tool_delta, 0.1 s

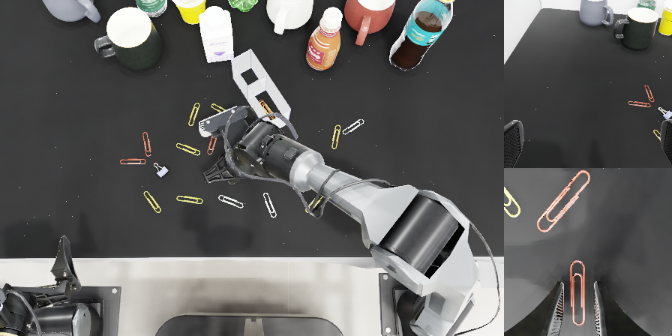R -33 879 219, -23 97 11, 87 15 47, 19. L -321 691 45, -9 51 86, 99 -3 12, 99. Camera 893, 0 97 24, 100 0 0

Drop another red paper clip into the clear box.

R498500508501499499495 L500500500
